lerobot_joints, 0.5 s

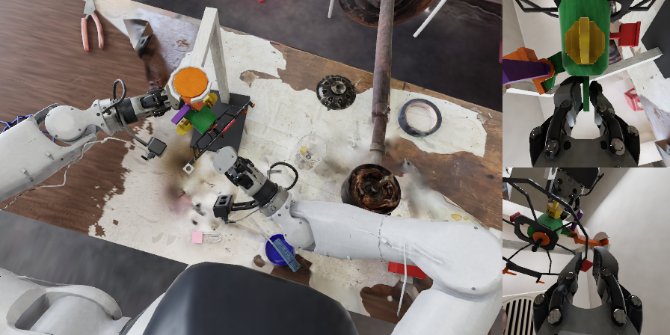R joints -155 72 133 -115 -137 36 60, 380 120 249, 38 86 34, -59 -5 81, 16. L joints 130 13 -120 -102 105 23 27, 497 253 228, 60 -79 -16, 15 30 -94, 9. Camera 203 4 833, 27 7 -96, 26 -97 0
{"right_j1.pos": -154.7, "right_j2.pos": 72.3, "right_j3.pos": 133.4, "right_j4.pos": -114.6, "right_j5.pos": -137.1, "right_j6.pos": 35.7, "right_j7.pos": 60.1, "right_grip.pos": 14, "left_j1.pos": 130.1, "left_j2.pos": 13.0, "left_j3.pos": -120.3, "left_j4.pos": -101.6, "left_j5.pos": 104.9, "left_j6.pos": 23.2, "left_j7.pos": 26.9, "left_grip.pos": 7}

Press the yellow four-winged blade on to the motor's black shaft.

{"right_j1.pos": -138.5, "right_j2.pos": 59.7, "right_j3.pos": 121.2, "right_j4.pos": -126.0, "right_j5.pos": -130.4, "right_j6.pos": 39.1, "right_j7.pos": 42.9, "right_grip.pos": 14, "left_j1.pos": 130.1, "left_j2.pos": 13.0, "left_j3.pos": -120.3, "left_j4.pos": -101.6, "left_j5.pos": 104.9, "left_j6.pos": 23.2, "left_j7.pos": 26.9, "left_grip.pos": 0}
